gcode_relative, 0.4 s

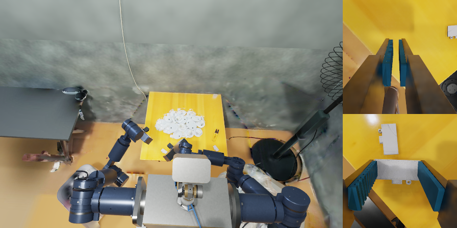R 392 83 47, 27 30 -92, 75 -67 0, 42. L 470 242 97, 26 -22 -94, -66 -75 0, 6. Camera -151 49 1312, 56 3 -83, 5 -100 0

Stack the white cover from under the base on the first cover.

T1 G91 G1 X5.0 Y11.0 Z-4.2 A0.1 B0.1 C0.0 S37.4
T2 G91 G1 X0.0 Y0.0 Z0.0 A0.0 B0.0 C0.0 S6.6
